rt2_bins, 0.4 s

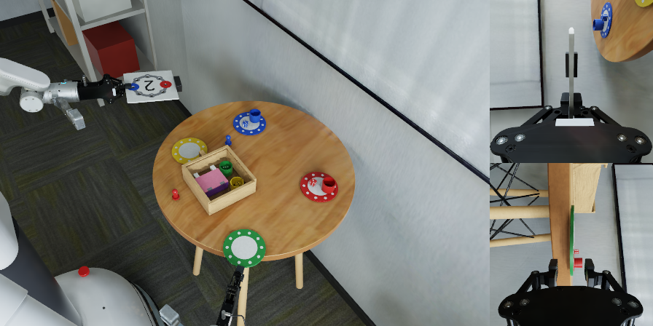R 448 -246 3, 73 69 -3, 2 2 100, 30. L 426 375 149, 96 -25 -9, -9 2 -100, 4. Camera 223 -614 911, 35 56 -75, 86 -51 2

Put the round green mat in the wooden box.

0 130 131 128 128 128 128 146 128 128 128 128 128 128 255
